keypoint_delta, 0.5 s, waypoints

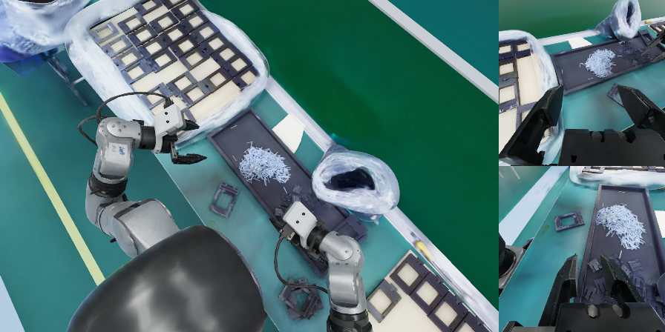R 68 602 77, -64 59 50, 63 2 77, 33. L -119 540 238, 79 58 18, 28 -9 -96, 80. Camera 663, 0 95 31, 100 0 0

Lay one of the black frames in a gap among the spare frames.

R530459360576580450581571457 L500500500
